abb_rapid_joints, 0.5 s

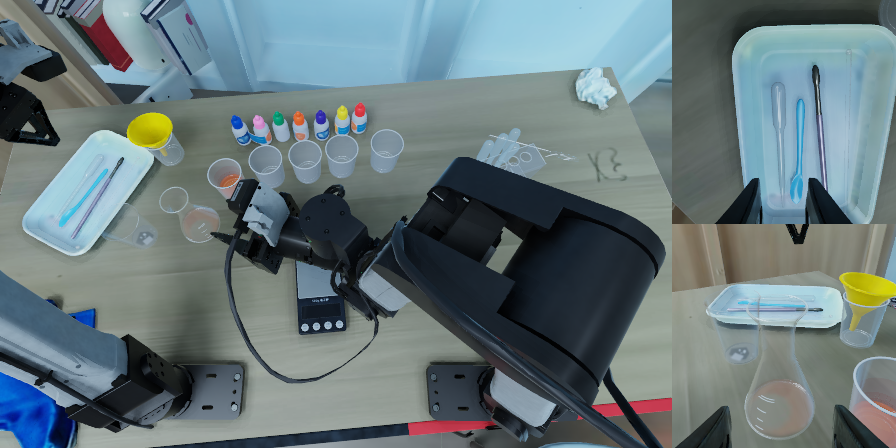R joints 52 115 31 75 -20 -3, 231 154 80, 31 94 -16, 95 -31 0, 50. L joints 31 118 106 -77 4 57, 350 428 119, 7 -5 -100, -43 -90 2, 23. Camera 55 -6 553, 34 1 -94, 0 -100 -1
T_ROB_R: MoveAbsJ [51.7,115.0,30.8,74.5,-20.1,-3.0], vmax, fine, tool0;
T_ROB_R: g_MoveTo 49.9;
T_ROB_L: MoveAbsJ [31.4,117.7,106.0,-76.6,4.4,56.7], vmax, fine, tool0;
T_ROB_L: g_MoveTo 23.2;

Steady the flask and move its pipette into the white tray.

Stop;
